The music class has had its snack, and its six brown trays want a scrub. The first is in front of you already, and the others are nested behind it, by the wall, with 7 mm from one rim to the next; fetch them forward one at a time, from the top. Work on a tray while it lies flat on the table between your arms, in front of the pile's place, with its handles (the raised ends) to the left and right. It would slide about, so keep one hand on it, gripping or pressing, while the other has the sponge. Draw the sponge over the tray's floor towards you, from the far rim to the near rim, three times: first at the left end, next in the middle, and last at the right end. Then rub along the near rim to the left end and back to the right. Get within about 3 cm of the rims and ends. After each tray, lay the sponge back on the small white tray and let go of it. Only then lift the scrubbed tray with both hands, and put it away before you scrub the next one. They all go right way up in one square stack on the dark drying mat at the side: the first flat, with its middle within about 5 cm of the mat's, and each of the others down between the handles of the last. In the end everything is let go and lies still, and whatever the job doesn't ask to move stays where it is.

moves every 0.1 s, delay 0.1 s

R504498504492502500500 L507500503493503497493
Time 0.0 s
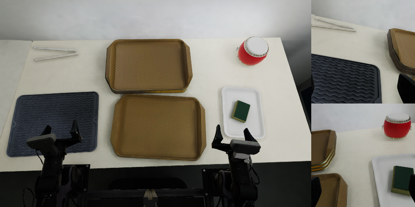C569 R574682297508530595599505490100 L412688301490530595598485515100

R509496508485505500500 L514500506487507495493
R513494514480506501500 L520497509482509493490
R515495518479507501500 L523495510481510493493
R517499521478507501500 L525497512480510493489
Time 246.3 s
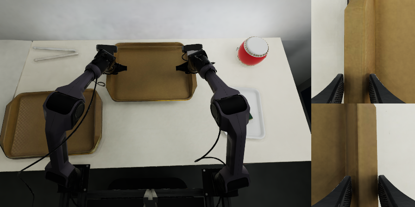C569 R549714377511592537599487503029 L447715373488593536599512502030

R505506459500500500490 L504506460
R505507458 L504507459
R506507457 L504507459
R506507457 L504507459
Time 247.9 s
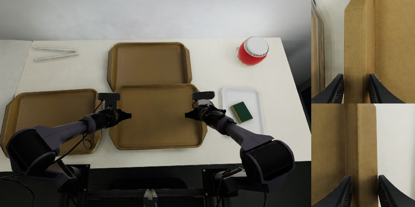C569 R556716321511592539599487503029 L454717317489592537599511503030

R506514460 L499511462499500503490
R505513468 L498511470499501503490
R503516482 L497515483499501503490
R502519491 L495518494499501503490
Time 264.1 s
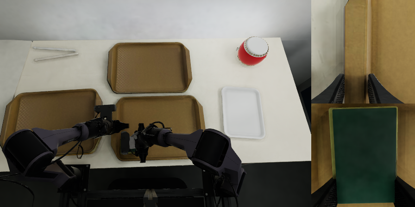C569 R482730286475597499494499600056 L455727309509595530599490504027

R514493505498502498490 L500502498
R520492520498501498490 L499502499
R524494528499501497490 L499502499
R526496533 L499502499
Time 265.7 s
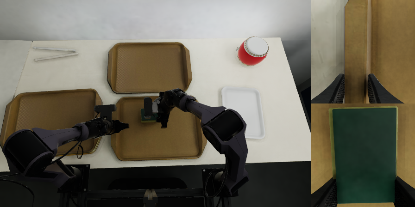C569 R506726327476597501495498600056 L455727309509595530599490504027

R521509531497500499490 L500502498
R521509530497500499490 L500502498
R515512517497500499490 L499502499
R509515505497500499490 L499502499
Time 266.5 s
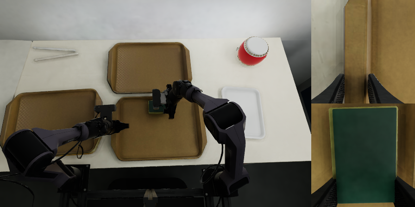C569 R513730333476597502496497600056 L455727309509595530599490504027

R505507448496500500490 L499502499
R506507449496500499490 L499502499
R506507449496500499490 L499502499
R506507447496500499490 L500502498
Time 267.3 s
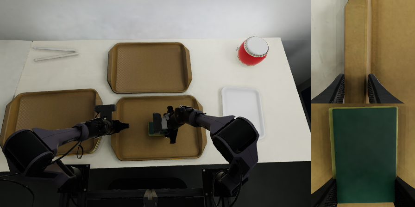C569 R514730305475597501495497600056 L455727309509595530599490504027

R509506450496501498490 L500502499
R509506453496501498490 L500502498
R509506458496502498490 L500502498
R509506464496502498490 L499502499
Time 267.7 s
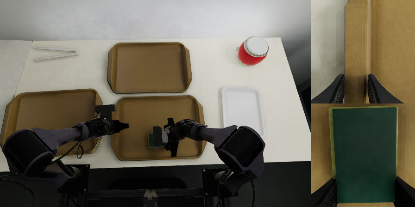C569 R514730292475597501494497600056 L455727309509595530599490504027

R508505473496502498490 L499502499
R508502481496502498490 L499502499
R507498487496502498490 L500502498
R507489490496502498490 L500502498
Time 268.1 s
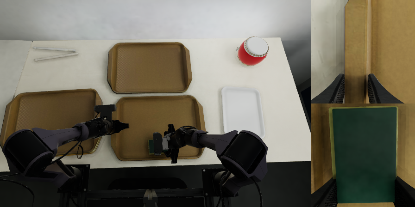C569 R514730287475597501495498600056 L455727309509595530599490504027

R507481491496501498490 L500502498
R506485493497500498490 L499502499
R504492495 L499502499
R503498497 L500502499
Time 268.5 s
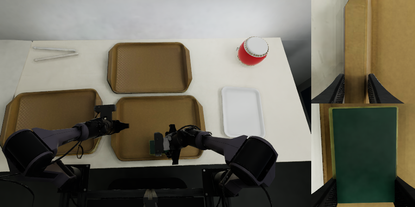C569 R515725286476597499495500600056 L455727309509595530599490504027

R503500497 L500502498
R502500497 L500502498
R502500497 L499502498
R502500497 L499502499
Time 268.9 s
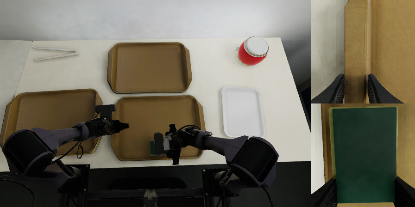C569 R515725286476597498495500600056 L455727309509595530599490504027

R501500498 L499502499
L499502498
L500502498
L500502498
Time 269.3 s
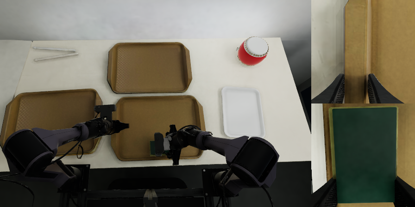C569 R516725285476597498496501600056 L455727309509595530599490504027

L499502499
L499502499
R508501513500502500490 L500502499
R514502527500503500490 L500502498
R516503531500503500490 L500502498
R517504534500503500490 L499502499
R518504535499504500490 L499502499
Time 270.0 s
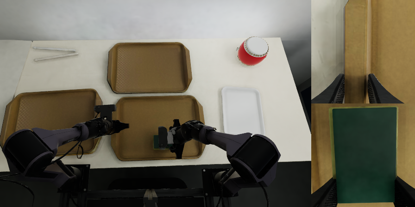C569 R521725294476597500499500600056 L455727309509595530599490504027

R516504532499504500490 L500502499
R517503532499504500490 L500502498
R518503534499504500490 L500502498
R517503531499503500490 L499502499
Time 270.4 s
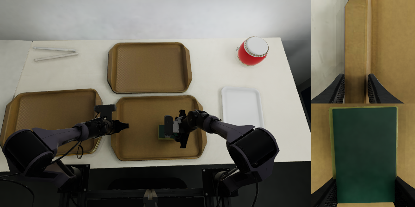C569 R527725306476597501505500600056 L455727309509595530599490504027

R518504533499503500490 L499502499
R519505534499503499490 L499502499
R518505531499503499490 L500502498
R519506532499503499490 L500502498
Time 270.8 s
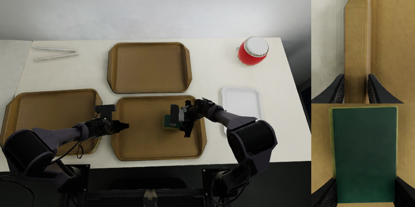C569 R533725317476597503510500600056 L455727309509595530599490504027

R520507534499503500490 L500502498
R519507531 L499502499
R519507532499502500490 L499502499
R519508533499503499490 L499502499
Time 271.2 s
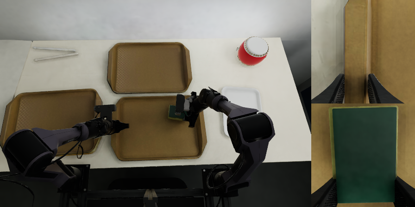C569 R539727328476597504514500599056 L455727309509595530599490504027

R518508531499503499490 L500502498
R512512519 L500502498
R506516507 L500502498
R504514485 L499502499
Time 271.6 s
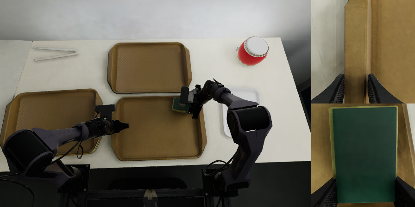C569 R543729336477597504516500599056 L455727309509595530599490504027

R504509471 L499502499
R504506464 L499502499
R504506457 L500502498
R504506454 L500502498
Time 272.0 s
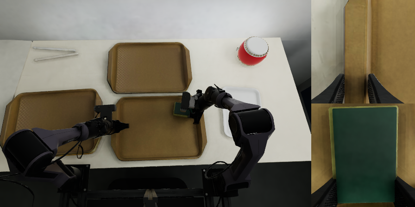C569 R545730327477597505517499598056 L455727309509595530599490504027

R502506456 L500502498
R502506455497499500490 L499502499
R503506453 L499502499
R503506455 L499502499
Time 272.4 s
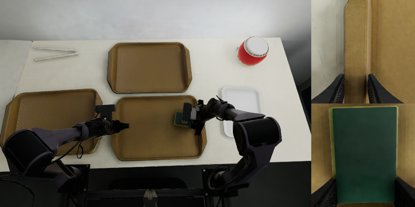C569 R545730314477597505517499599056 L455727309509595530599490504027

R503506454 L500502498
R504506452 L500502498
R504506454 L500502498
R504505454 L499502499
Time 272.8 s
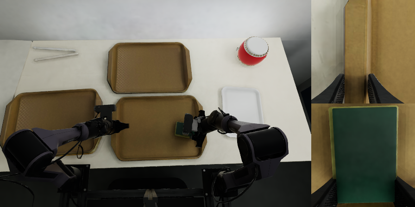C569 R546730302476597506517498599056 L455727309509595530599490504027

R504505451 L499502499
R504505454 L499502499
R489505468497498500490 L500502498
R473505482497497500490 L500502498
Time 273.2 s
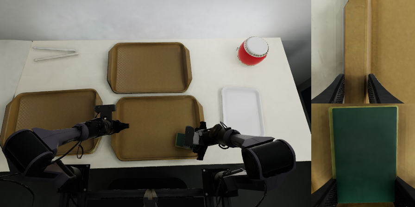C569 R545730290476597505516498599056 L455727309509595530599490504027

R465504489497497500490 L500502498
R461504492497498499490 L499502499
R459504494497499499490 L499502499
R460504495498498499490 L499502499
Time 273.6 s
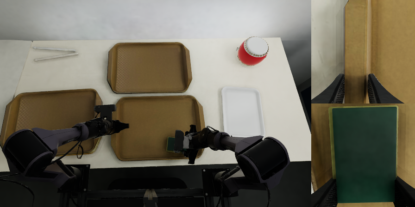C569 R531730288475597503511500599056 L455727309509595530599490504027

R461504495499497499490 L500502498
R460504495499497498490 L500502498
R461504496500497498490 L500502498
R460504497500497499490 L499502499
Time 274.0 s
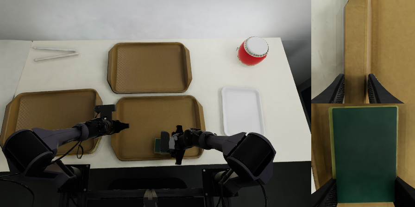C569 R517730287475597501507500600056 L455727309509595530599490504027

R460504496499497499490 L499502499
R461504496499497499490 L499502499
R460504495499497498490 L500502498
R460504495499497498490 L500502498
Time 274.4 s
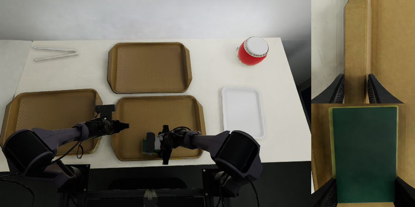C569 R503730287474597500502500600056 L455727309509595530599490504027

R461504495499497499490 L499502498
R460504495499496499490 L499502499
R459504495499496499490 L499502499
R460504495500496499490 L499502498
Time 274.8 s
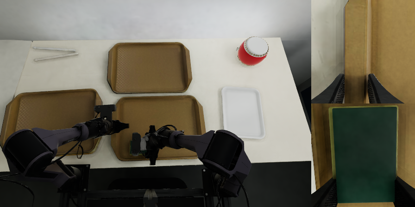C569 R489730286475597498498501600056 L455727309509595530599490504027

R475505496 L500502498
R490506498 L500502498
R514506500499501498490 L499502498
R530505501499503498490 L499502499
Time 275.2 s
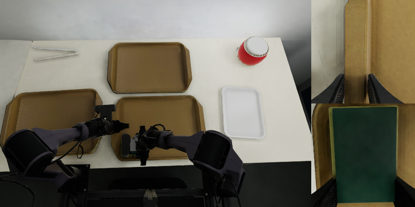C569 R483730285475597498496501600056 L455727309509595530599490504027

R541505501499503498490 L499502499
R546505503499504499490 L499502498
R548506503499504499490 L500502498
R547506502500505499490 L500502498
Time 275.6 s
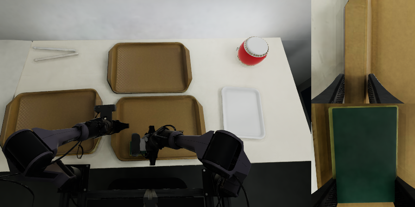C569 R496730286475597499499501600056 L455727309509595530599490504027

R547506502500505499490 L499502498
R548506502499505499490 L499502499
R548506502499504498490 L499502499
R548506501499504498490 L499502498
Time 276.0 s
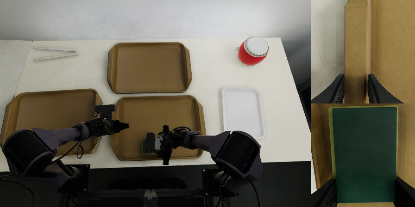C569 R511730287475597500504501600056 L455727309509595530599490504027

R549506501499505498490 L500502498
R548506501499505499490 L500502498
R548506501500505499490 L499502499
R548505500500504499490 L499502499
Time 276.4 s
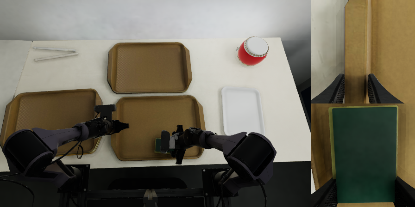C569 R525730287475597501509501600056 L455727309509595530599490504027

R547505500500504498490 L499502498
R547505500499504498490 L500502498
R544505499499504498490 L500502498
R539505497499503498490 L499502499
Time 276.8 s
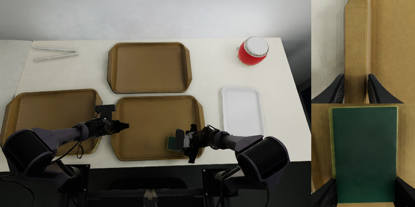C569 R539730289475597504514500599056 L455727309509595530599490504027

R533504496499502499490 L499502499
R522504495 L499502499
R513501494 L500502498
R506499493 L500502498
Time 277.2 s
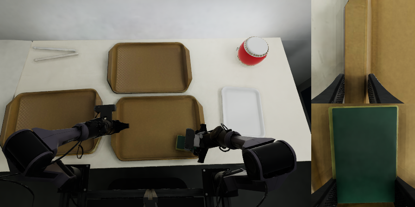C569 R547730289475597504516500599056 L455727309509595530599490504027

R502487496 L500502498
R498477498 L499502499
R498482499 L499502499
R500491499 L499502499
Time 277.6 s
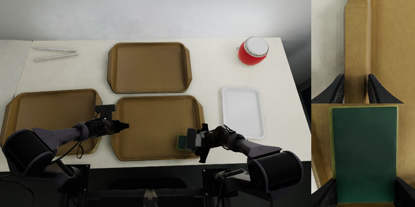C569 R547725289476597504516500599056 L455727309509595530599490504027

R500498499 L499502498
L500502498
L500502498
L499502498
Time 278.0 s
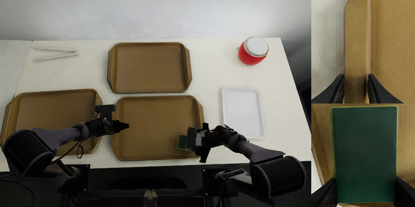C569 R547724289476597503516501599056 L455727309509595530599490504027

L499502499
L499502499
L499502498
L500502498
L500502498
L499502499
L499502499
R505488502499507499490 L499502498
R511476505499514499490 L500502498
R523478511499518500490 L500502498
R533487515500519500490 L499502499
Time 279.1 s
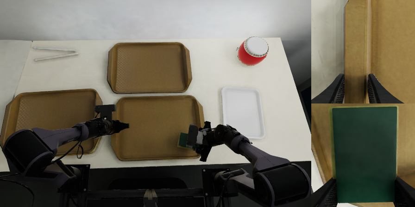C569 R550719291477597505528502596056 L455727309509595530599490504027

R537495519500518500490 L499502499
R538497521501516500490 L499502499
R538499521501515500490 L499502498
R538501520500515500490 L500502498
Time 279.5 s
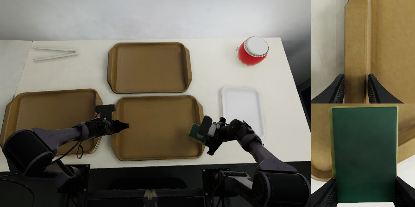C569 R562717297478597511548501588056 L455727309509595530599490504027

R538502519499515500490 L500502498
R539502520499515500490 L499502498
R539502519499515500490 L499502499
R539503519500515500490 L499502499
